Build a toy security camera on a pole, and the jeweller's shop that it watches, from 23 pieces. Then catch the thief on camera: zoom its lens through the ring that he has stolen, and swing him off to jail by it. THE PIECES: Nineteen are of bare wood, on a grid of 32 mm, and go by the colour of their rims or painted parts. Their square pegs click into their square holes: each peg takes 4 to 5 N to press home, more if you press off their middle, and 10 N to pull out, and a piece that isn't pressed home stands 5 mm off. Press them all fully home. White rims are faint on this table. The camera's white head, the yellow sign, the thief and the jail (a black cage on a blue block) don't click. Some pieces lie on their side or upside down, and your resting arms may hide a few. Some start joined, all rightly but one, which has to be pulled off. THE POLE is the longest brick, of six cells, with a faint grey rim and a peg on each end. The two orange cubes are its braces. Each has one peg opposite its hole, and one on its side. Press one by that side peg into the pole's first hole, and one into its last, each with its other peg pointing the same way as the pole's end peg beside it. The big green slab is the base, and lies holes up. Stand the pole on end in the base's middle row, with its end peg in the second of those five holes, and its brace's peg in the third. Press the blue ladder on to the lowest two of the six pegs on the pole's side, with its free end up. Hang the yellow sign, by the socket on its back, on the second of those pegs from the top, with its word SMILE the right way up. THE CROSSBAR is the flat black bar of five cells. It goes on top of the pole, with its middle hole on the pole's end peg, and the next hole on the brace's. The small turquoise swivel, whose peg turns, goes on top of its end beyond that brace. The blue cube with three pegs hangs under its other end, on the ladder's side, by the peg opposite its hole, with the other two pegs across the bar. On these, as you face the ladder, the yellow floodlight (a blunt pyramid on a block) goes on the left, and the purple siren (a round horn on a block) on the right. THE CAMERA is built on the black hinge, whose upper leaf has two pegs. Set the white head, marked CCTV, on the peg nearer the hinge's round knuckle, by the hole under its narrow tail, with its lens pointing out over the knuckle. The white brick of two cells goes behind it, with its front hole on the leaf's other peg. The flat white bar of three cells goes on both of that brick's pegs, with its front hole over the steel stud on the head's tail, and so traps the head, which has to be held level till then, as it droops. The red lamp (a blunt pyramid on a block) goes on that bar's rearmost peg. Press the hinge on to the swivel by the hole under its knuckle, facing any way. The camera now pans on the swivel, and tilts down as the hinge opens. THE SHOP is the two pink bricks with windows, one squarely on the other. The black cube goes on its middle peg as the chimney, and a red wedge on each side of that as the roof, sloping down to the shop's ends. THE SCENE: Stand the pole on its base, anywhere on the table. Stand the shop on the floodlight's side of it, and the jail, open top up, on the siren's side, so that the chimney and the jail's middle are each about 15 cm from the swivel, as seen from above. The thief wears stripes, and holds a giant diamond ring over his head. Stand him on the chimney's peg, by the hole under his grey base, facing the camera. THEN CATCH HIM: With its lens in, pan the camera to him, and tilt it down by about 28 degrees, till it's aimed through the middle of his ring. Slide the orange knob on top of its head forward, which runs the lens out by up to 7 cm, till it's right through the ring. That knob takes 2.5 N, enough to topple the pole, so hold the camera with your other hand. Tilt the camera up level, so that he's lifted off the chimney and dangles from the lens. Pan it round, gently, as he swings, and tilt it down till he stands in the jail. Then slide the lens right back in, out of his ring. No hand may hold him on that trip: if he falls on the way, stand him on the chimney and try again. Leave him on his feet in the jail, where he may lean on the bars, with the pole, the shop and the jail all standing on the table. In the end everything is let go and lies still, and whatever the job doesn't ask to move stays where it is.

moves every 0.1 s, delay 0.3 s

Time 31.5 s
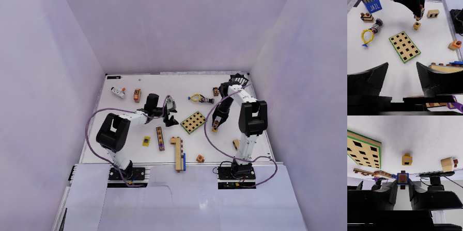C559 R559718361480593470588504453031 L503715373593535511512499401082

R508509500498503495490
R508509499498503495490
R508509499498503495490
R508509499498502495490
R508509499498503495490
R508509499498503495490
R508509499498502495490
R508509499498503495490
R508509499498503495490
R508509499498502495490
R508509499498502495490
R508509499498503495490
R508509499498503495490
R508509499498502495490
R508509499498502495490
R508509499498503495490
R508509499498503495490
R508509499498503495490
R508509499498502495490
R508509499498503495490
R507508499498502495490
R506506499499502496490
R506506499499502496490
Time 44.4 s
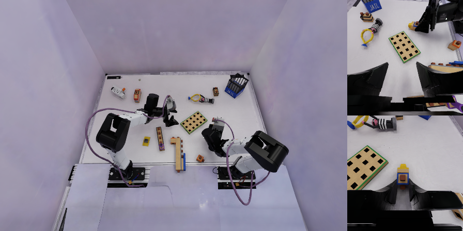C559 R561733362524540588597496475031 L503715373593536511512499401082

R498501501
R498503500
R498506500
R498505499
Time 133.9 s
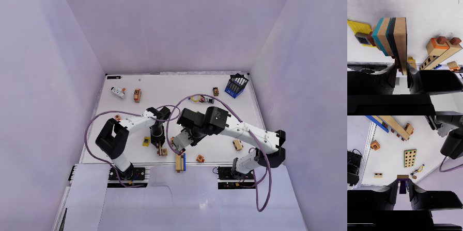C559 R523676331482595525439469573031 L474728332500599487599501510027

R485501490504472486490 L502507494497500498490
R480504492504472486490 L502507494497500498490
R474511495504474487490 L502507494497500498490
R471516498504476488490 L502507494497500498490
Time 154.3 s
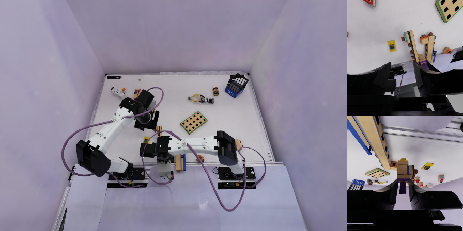C559 R487712324498597525400500492031 L463698345517596522597488479066

R505471523507504534490 L487483503517510501500
R506471523508504535490 L488485503516508501500
R505469521509504535490 L490486503515507501500
R503468520510504534490 L492488504514506501500
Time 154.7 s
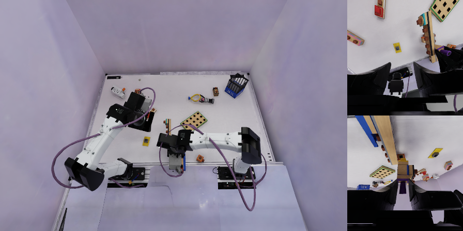C559 R496709331484595527401484498031 L458691344520591535595491469066

R502468518511503532490 L494490504512505501500
R500469516510502530490 L495492506510504501500
R494469513509501525490 L497494506508503500500
R492468512509501523490 L499496507507502500500
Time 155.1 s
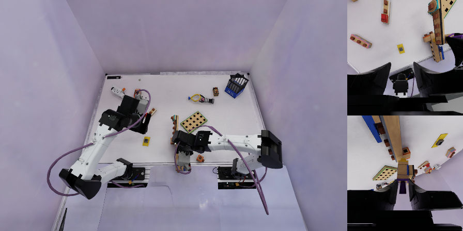C559 R507710336465588534407462503031 L455687342522587545592496461066

R491468510509501522490 L500497507506501499500
R494471510508501521490 L501497507505501499500
R496471509508501520490 L501497507505501499500
R494469510508501519490 L501497507505501499500
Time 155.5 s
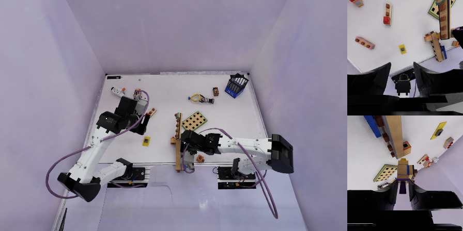C559 R510710338455581538413450503031 L453686342522585547591499459066

R494470509508501519490 L501497507505501499500
R494471509507501518490 L502497507505500499500
R494471508507501518490 L502497507505500499500
R492470507507500516490 L502497507505500498500
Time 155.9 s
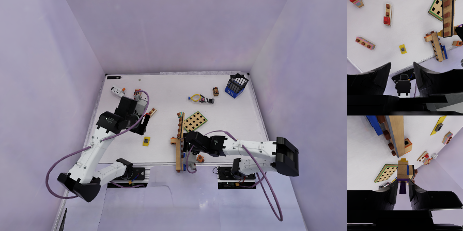C559 R513710339450576541417444503031 L453686342522585547591499458066

R489469507506500515490 L502496507505500498500
R488469506506500513490 L502497506505501498500
R488470506506500513490 L502497506505501498500
R488470506506500513490 L502497506505501498500
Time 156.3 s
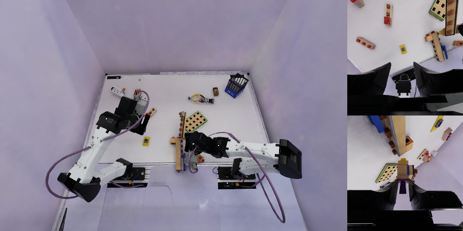C559 R515711340448573543420441503031 L453686342522585548591500459066

R488470506505500512490 L502496506505500498500
R489471506505500512490 L502496506505500498500
R489471506505500512490 L502496506504500498500
R489471506505500512490 L502497505503500499500
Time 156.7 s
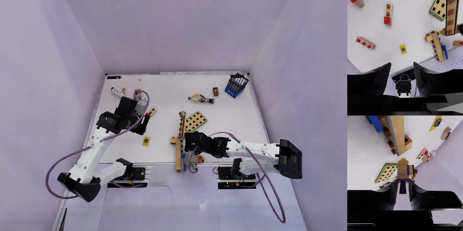C559 R515710340447573543420440503031 L453686342522585548591500458066

R489471506505500512490 L502498505503500499500
R489471506505500512490 L502498505503500499500
R489471506505500512490 L502498505503500499500
R490473505505500511490 L502498505503500499500
R491478504504500509490 L502498504503500499500
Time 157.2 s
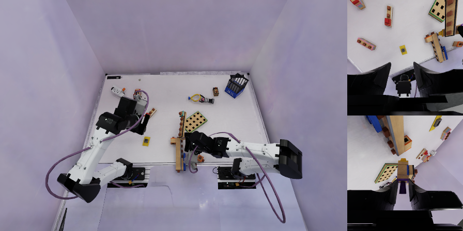C559 R515710340447573543420440503031 L453686342522584549591500459066

R493486503503500506490 L502498504
R495491502502500503490 L501499502
R496493502
R496493501
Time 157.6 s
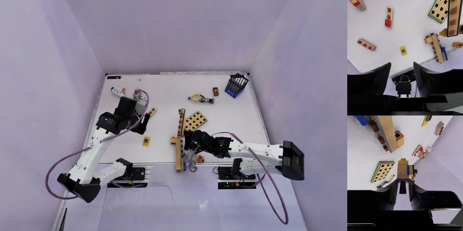C559 R513705341441567546425434501031 L453685343523584550591500459066

R496494501
R496494501
R496494501
R496494501
R496494501
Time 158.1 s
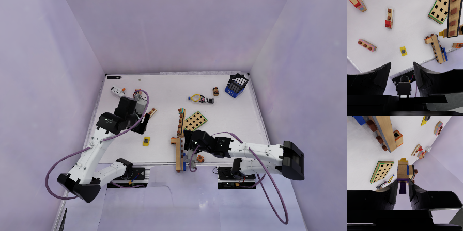C559 R513705341441566546426433501031 L453685344523583551591500459066

R497494502
R497495502
R498495501
R498496501
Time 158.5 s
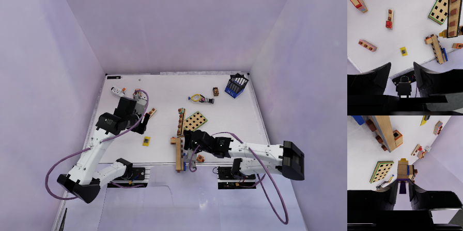C559 R513705341441566546426433501031 L453685344523583551591500459066

R498496501
R498496501 L507500502495501497500
R498496501 L514501504491502495500
R498496501 L524501507485503492500
R498496501 L532496509482503488500
R498496500 L536494509479503486500
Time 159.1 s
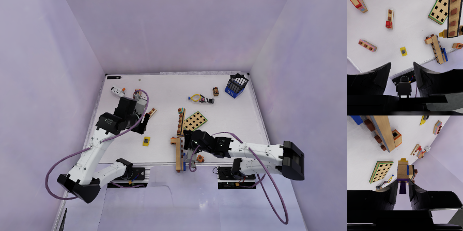C559 R513704341440566546426432501031 L454686344523583550591500459066

R498496501 L537494506478502484500
R498496501 L537493504477501483500
R498496501 L537494503475500483500
R498496501 L536495504474499483500
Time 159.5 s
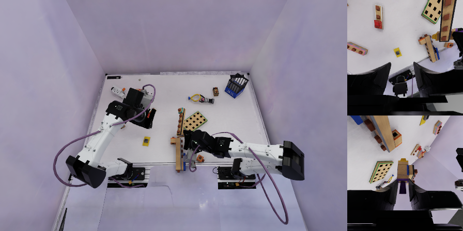C559 R513704341440566546426432501031 L462688349529589535589487457066

R498496501 L535495504474498483500
R498496501 L534495504473498483500
R498496501 L534494504473497482500
R498496501 L532493505473497483500
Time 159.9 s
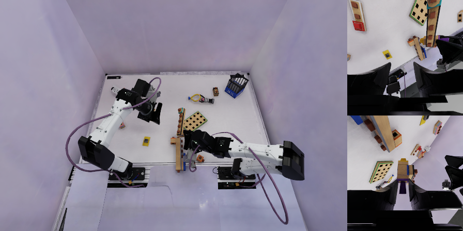C559 R513704341440566546426432501031 L471689352539590518587470460066

R498496501 L530493505474496483500
R498496500 L527492505475496484500
R498496501 L525491505476495484500
R498496501 L523491504477495485500
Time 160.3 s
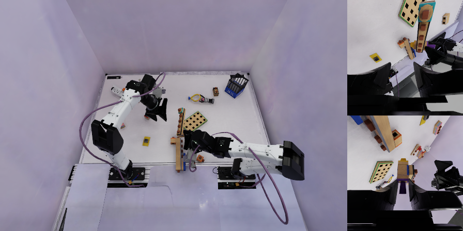C559 R513704341440566546426432501031 L480692357549587499583452471066

R498496501 L522491504478495486500
R498496501 L522494501481496488500
R498496501 L521495499484496490500
R498496501 L519495496487497491500
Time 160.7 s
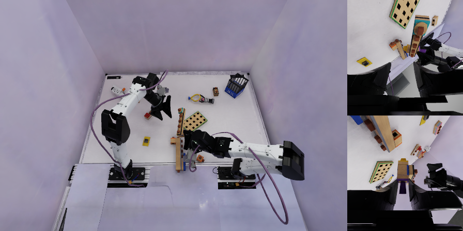C559 R513704341440566546426432501031 L487694361558580485578440485066

R498496500 L519495495491498492500
R498496500 L517496495493498493500
R498496501 L516498493493499494500
R498496501 L515500491492500495500
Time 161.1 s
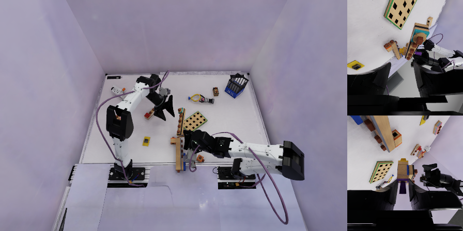C559 R513704341440566546426432501031 L492697363564574477575434496066

R498496501 L514500490492500495500
R498496501 L513501490492500495500
R498496502 L511502490492500496500
R498496501 L509499491493500496500
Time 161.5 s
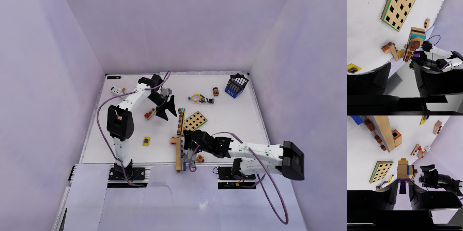C559 R513704341440566546426432501031 L495697363566572478574432497066

R498496501 L507497492493500496500
R498496501 L506496492493500496500
R498496501 L506495491493500496500
R498496501 L506495491493501496500
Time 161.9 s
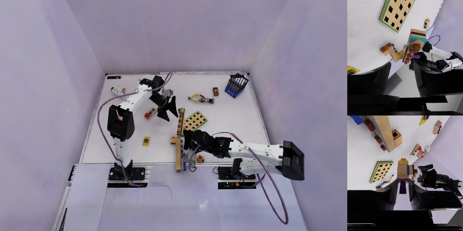C559 R513704341440566546426432501031 L497699363566572478573432498066

R498496501 L505495491493501496500
R498496501 L505495491493501496500
R498496501 L505495490493501496500
R498496501 L505495490493501496500
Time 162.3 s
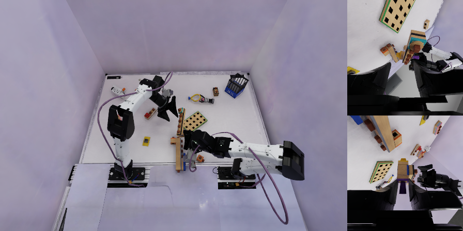C559 R513704341440566546426432501031 L497699363566572478573432498066

R498496501 L505495491493501496500
R498496501 L505495491493501496500
R498496501 L505495490493501496500
R498496501 L505495490493501496500
R498496501 L505495491493501496500
R498496501 L505495491493501496500
R498496501 L505495491493501496500
R498496501 L505495491493501496500
R498496501 L505495490493501496500
R498496501 L504496491494501497500
R498496501 L503497492495501498500
R498496501 L502498493495500499500
R498497501 L501499494495500499500
L501499494496500500500
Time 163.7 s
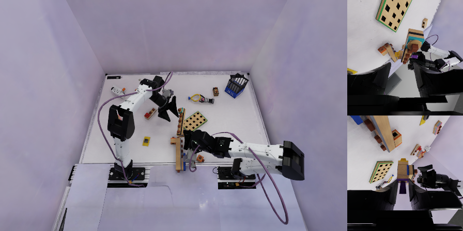C559 R513704341440565546426432501031 L498698362568570476571430499066

L501499494496500500500
L501499494496500500500
L501499494496500500500
L508503493497501500500
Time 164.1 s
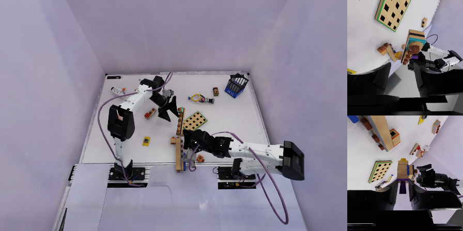C559 R512703342440565546427432500031 L498698362568569476571430499066

L514506492498501501500
L514507493
L514508496
L511509500501499501500
L510509501
L507508502
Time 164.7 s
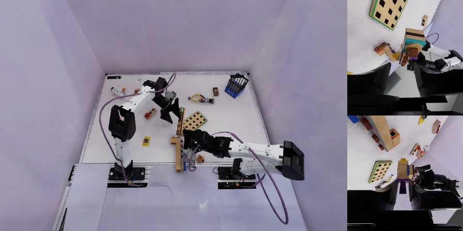C559 R512703342440565546427432500031 L502699359567569473571430499066

L507507502
L506507502
L506509502
L505508501
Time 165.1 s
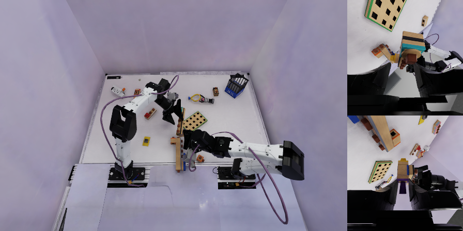C559 R512704342440565546427432500031 L504701358568569474571430500066

L505508502
L504508502
L502508502
L501507502
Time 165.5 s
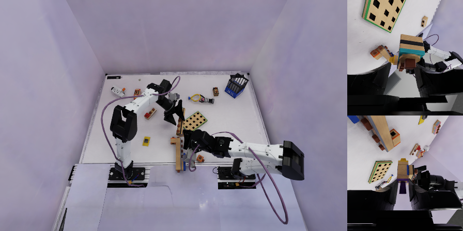C559 R512704342440565546427432500031 L506702358568569474571430500066

L500506503
L500505503502500502500
L500505503
L499505503
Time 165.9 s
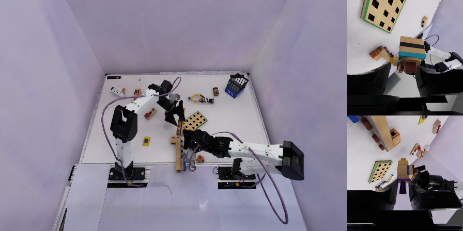C559 R512703342440565546427432500031 L507702358568568474571429500066

L499505503
L499505503
L499505503
L499505503
L499505503502499502500
L499505503
L499504503
L499503502
L499502502
L499502502
L499502502
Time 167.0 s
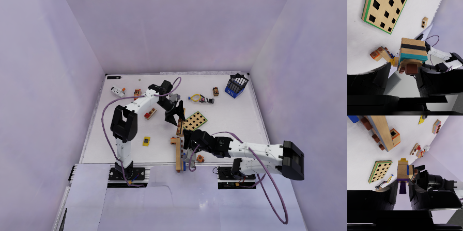C559 R512703342440565547427432500031 L507703358568569474571430500066

L499502502
L499502502
L499502502
hold
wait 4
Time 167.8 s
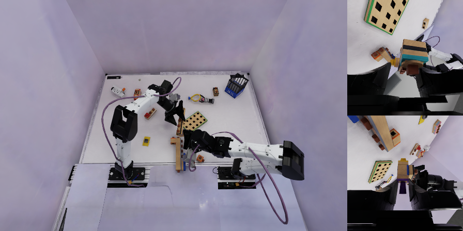C559 R512703342440565547427432500031 L507704359567570475572431499066

L500499499500501500516
L500499499500501500516
L500500499500500500512
L500499499
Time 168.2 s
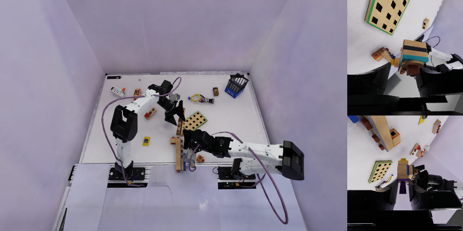C559 R512703342440565547427432500031 L507704359567570476572431499068

L500499500
L500499500
L497496499499501500500
L494493498
L491490498498501501500
L488487498497501501500
L487483500
